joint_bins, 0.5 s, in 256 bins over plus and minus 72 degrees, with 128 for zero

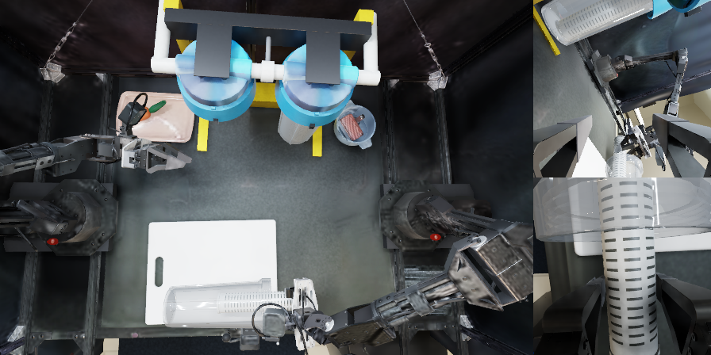R joints 36 14 20 -17 42 47, -222 -96 59, 1 31 -95, 100 2 2, 48. L joints 59 -1 65 -111 79 87, 125 156 190, -14 -99 -1, -35 4 93, 60. Camera -7 0 856, 14 -5 -99, -1 -100 5

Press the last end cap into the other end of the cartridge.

126 133 123 127 126 127 123 128 128 128 128 128 128 255
